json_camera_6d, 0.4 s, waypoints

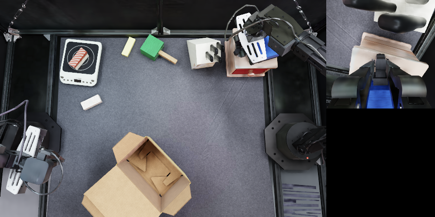R 261 -196 761, 5 11 99, -29 -95 12, 16. L -278 140 606, 45 27 85, 26 -95 16, 0. Camera 857, 0 -14 -99
{"right": {"position": [0.261, -0.196, 0.761], "rotation": [-0.956, 0.292, 0.015, -0.288, -0.950, 0.125], "gripper": 0.016}, "left": {"position": [-0.278, 0.140, 0.606], "rotation": [-0.854, -0.146, 0.500, 0.258, -0.953, 0.161], "gripper": 0.000}}

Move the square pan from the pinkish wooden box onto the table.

{"right": {"position": [0.255, -0.202, 0.701], "rotation": [-0.902, 0.432, 0.005, -0.428, -0.895, 0.127], "gripper": 0.000}, "left": {"position": [-0.278, 0.142, 0.611], "rotation": [-0.860, -0.143, 0.490, 0.252, -0.954, 0.164], "gripper": 0.000}}
